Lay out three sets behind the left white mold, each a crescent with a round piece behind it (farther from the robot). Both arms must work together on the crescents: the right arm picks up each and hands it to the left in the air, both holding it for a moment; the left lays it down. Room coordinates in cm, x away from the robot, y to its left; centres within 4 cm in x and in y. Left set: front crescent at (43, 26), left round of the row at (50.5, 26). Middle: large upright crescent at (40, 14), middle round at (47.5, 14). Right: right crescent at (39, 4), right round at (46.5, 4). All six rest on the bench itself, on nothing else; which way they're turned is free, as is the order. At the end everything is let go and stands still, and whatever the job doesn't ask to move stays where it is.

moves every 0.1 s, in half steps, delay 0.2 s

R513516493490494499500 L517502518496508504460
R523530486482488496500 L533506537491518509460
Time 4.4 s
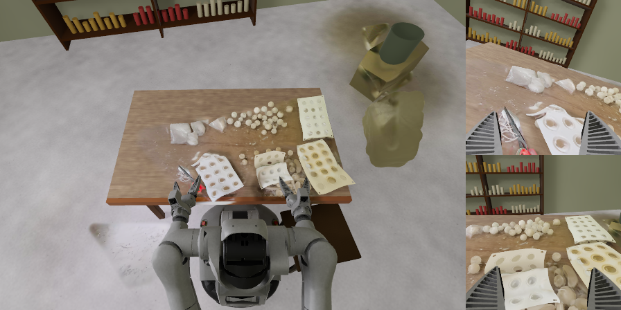C559 R570779384501535594600500499119e548739221 L439779384499536593595470513118e454740222

R528538482476484498500 L560504572486532517460e392644615
R530544481472484498500 L578504595482542523466e368682703
R530544483472482498500 L595496613482550526474e340654763
R529542485472480498500e609568564 L590492618483552529494e257558800
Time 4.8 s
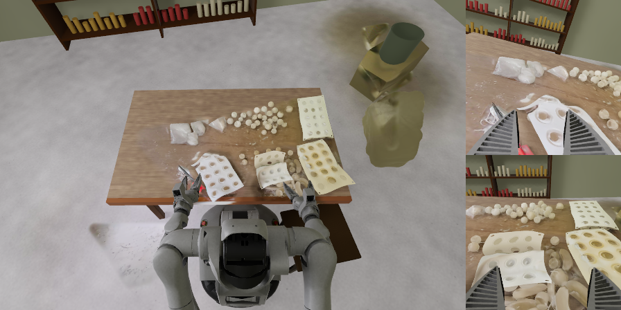C559 R576786380495548587600498507119e555746225 L447784392510546588597477501057e443755234

R514522495484488499500e577536539 L555494587488538527500e293500731
R515524493484488497500 L556502597481544532500e289446775
R528540482476484496500 L568508616475554538500e301394826
R532542483474484496500 L578512635470556542500e338352861
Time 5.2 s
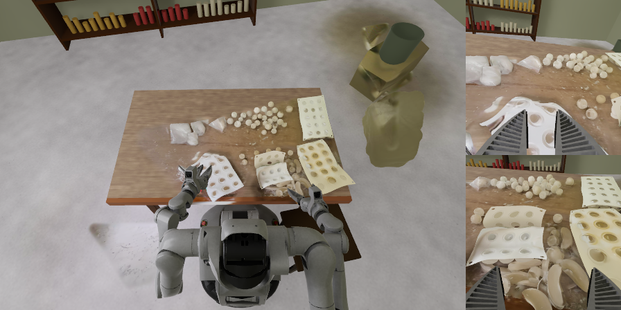C559 R582794376487562577598498518119e572757235 L463784405526553581597482481039e418769269

R525534488478486496500 L567510650468552545500e394316866
R512516495488492499500e562486522 L555504653466532541500e460304838
Re534482501 L559500650465514535500e508282802
L578496637464488525500e537238768
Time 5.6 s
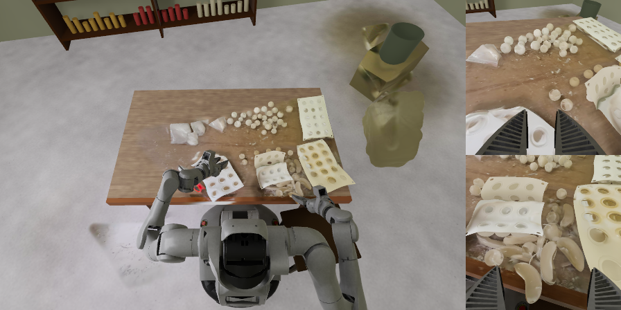C559 R587801373482574565596499527119e588759244 L485790418541568561588489453039e400757313

L589494626462466519500e579214740
L592498616459442514500e626194710
Re515482489 L591504612457422512500e685184679
Re517478487 L584504614457408514500e731218641
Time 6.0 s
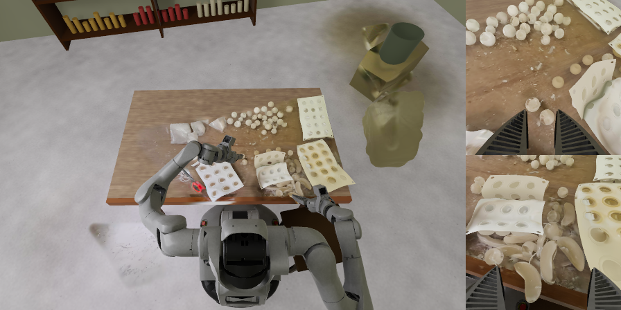C559 R588801373482575564596499528119e592757244 L507794427539582542585485450039e405730350

R502502498 L573504625460400519500e770256598
L543488630474410520500e746316554
L532464619490432517500e697382515
Re511482489 L530450573505470507500e599448497
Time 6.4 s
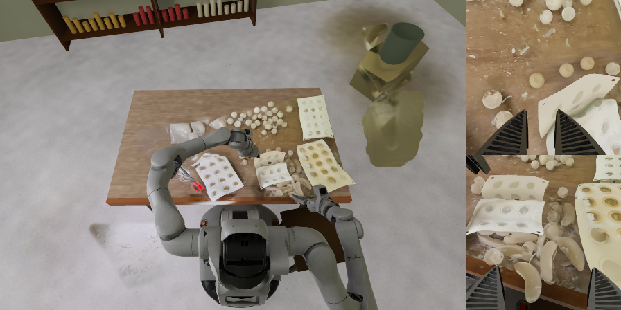C559 R588801373482575564596499528119e595755243 L527802431525594525597478488039e431701371

Re511482489 L519480516
R502504498 L500498502
hold
hold
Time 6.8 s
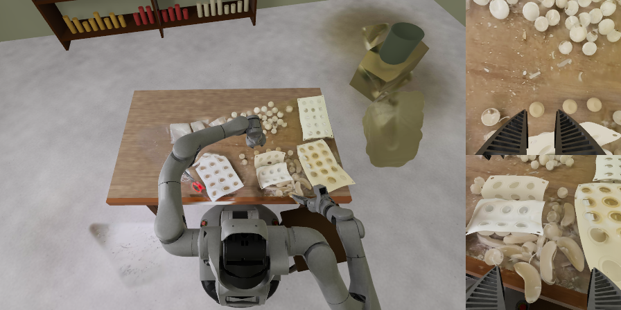C559 R588801373482574564596499528119e596753242 L531797443514595529598483509039e452688372

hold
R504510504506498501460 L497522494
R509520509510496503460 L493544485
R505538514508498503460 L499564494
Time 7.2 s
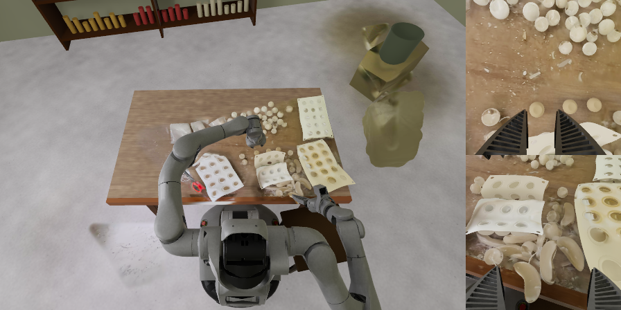C559 R588801373482574565596499528110e596753242 L530797443514595529598483509039e453689372

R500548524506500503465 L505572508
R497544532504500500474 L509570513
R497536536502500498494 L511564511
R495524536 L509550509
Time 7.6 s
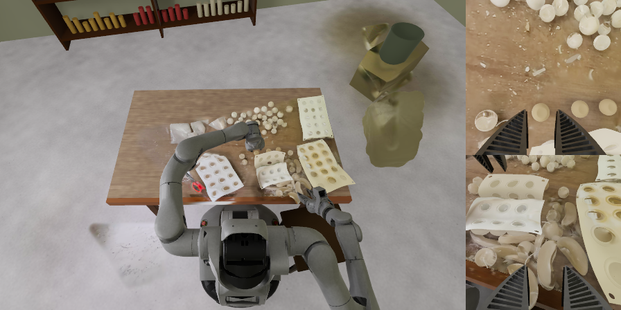C559 R588810377479570568596500529043e594750238 L530809444514595529598483510039e454694373

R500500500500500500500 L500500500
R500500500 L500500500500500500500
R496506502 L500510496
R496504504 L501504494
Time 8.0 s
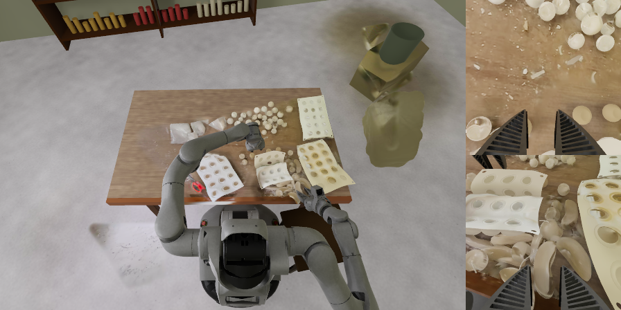C559 R588813380479570568596499529040e595753241 L531811446514595529598482511039e457696373

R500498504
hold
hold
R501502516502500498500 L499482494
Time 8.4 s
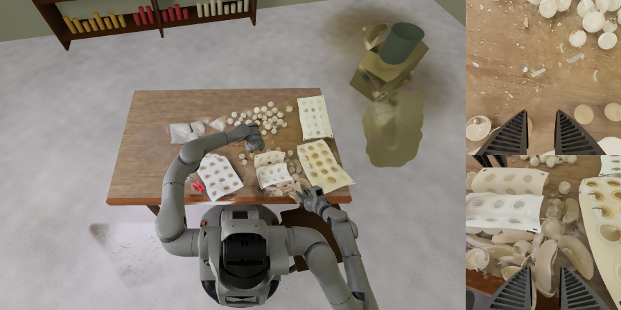C559 R587814380479570568596500529040e595753241 L531813445514595529598482511039e457696373

R499506530504500498500 L495466488
R502504522 L474450476496502500500
R503498512 L455442466492504499500
R503498506 L456454474492502499500
R502498504 L467472483494502499500
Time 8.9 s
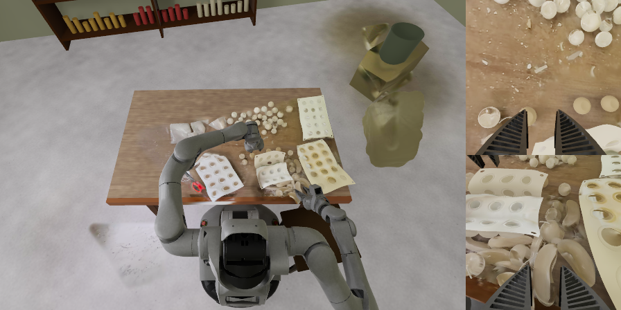C559 R587815383479570569596500529040e595754243 L527806441514595527598483510039e451693373

R502498504 L483488490
R502498504 L494496495
R502498504 L502500496
R502498504 L502500496
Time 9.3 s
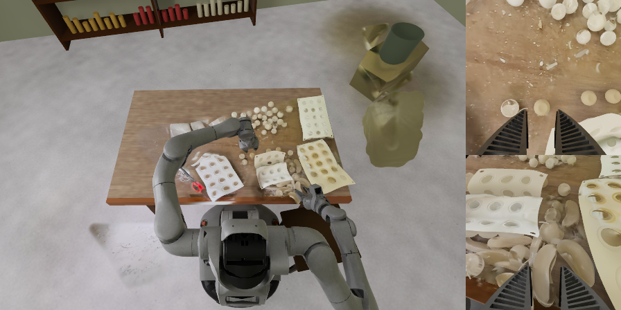C559 R587815383479570569596500529040e595754243 L522801438514596524598483509039e444689373

R502498504 L502500496
L502500496
L502500496
L502500496
L502500496
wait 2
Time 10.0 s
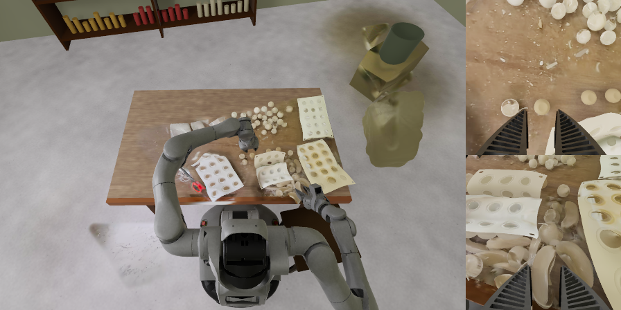C559 R587815383480569569596499529040e595755243 L522801438514596524598483509039e444689373

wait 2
L504518502498500500500
L507536507494500499500
L511556507492500497500
L513568507492502497500
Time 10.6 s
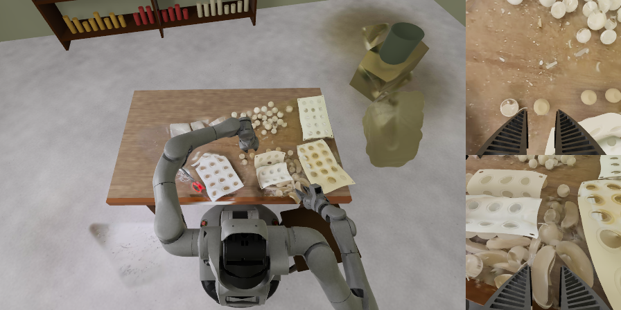C559 R587815383480569569596499529040e595755243 L522802439515596523598483509039e445690373

L509564507
L507554507
L506542505
L504534504
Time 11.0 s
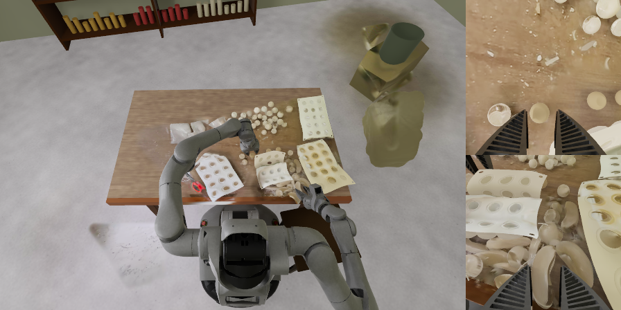C559 R587815383480569569596499529040e595755243 L524812440516597519598482509039e452696373

L502520504
L500510502
L498504502
L496504502
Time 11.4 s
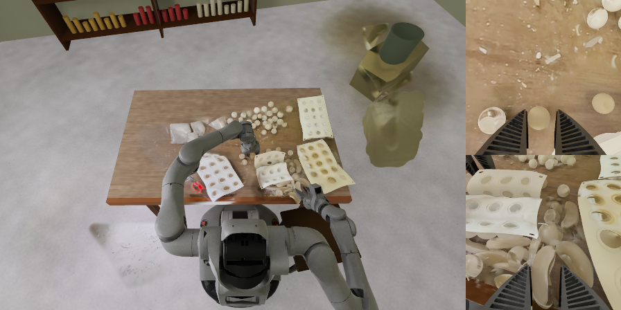C559 R587815383480569569596499529040e595755243 L525818441516597518598482509039e456699373

L496504502
L498504504
L498504504
L498504504
L498504502
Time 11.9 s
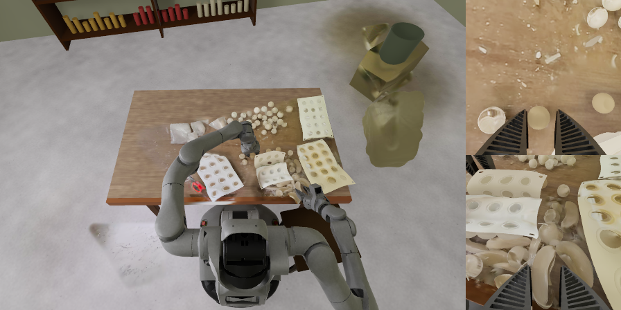C559 R587815383480569569596499529040e595755243 L526818441517597518598482509039e456699373

L498504502
L496504502
L496504502
L498504502
L498504504
L498504504
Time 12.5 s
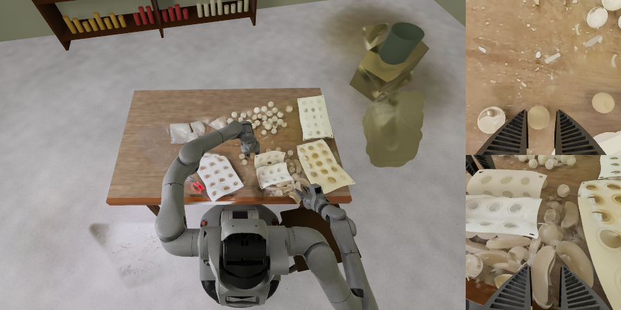C559 R587815383480569569596499529040e595755243 L526818440517597518598482509039e456699373

R500500500500500500472 L496504504500500502480
R500500500500500500472 L496504502500500502480
R500500500500500500487 L498502500500500500490
R500498500500500500491 L498502500500500500494
R501472494500500500491 L492476503500500500494
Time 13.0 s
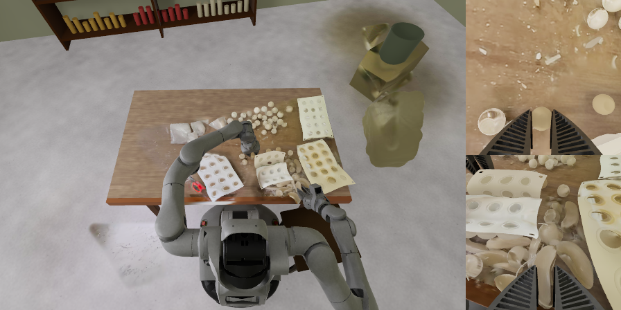C559 R587815383480569569596499529022e595755243 L525818441516597518598482509027e457699373

R501444490500500500491 L485448507500500502494
R477418490500490498490 L456426524506502501504
R456404494502480496490 L430420538512502501500e418456501
R410428518509458489490 L392446559520502504500
